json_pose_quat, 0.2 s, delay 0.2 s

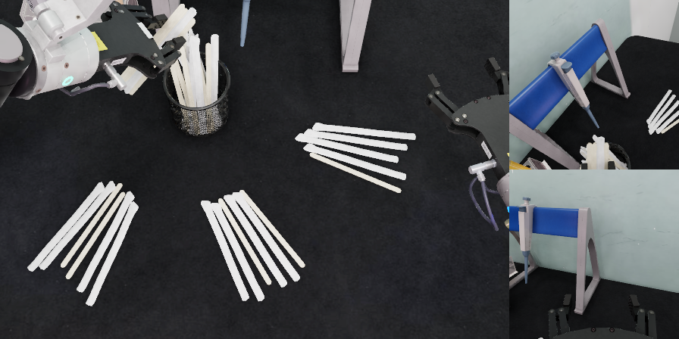R 565 -256 195, 94 33 -8, 33 -94 0, 71. L 584 92 238, 59 -50 -63, -76 -62 -22, 26. Camera 164 -1 855, 38 -1 -93, 2 -100 2
{"right": {"position": [0.565, -0.256, 0.195], "rotation": [0.114, -0.726, -0.125, -0.667], "gripper": 0.071}, "left": {"position": [0.584, 0.092, 0.238], "rotation": [0.089, 0.794, -0.429, 0.421], "gripper": 0.026}}

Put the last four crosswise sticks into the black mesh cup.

{"right": {"rotation": [0.115, -0.726, -0.125, -0.667], "gripper": 0.072}, "left": {"position": [0.604, 0.079, 0.239], "rotation": [0.108, 0.804, -0.330, 0.483], "gripper": 0.020}}
